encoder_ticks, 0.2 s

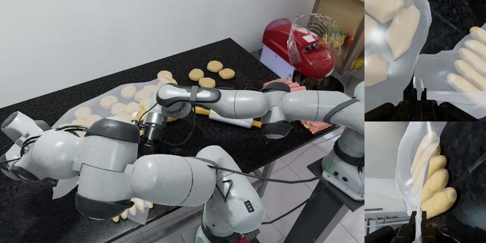R joints 49 96 -33 -15 101 91 -27, 370 408 61, -68 62 -39, 36 -18 -91, 10. L joints -95 -51 127 -99 27 109 80, 459 636 72, -14 -39 -91, -83 -47 32, 9. Camera -327 629 1057, 61 -34 -72, -49 -87 0
2610,3140,1676,1876,3193,3081,1739,10,968,1469,3494,921,2358,3293,2955,9

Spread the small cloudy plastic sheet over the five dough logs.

2605,3146,1681,1878,3196,3078,1717,0,949,1457,3505,939,2356,3282,2938,0
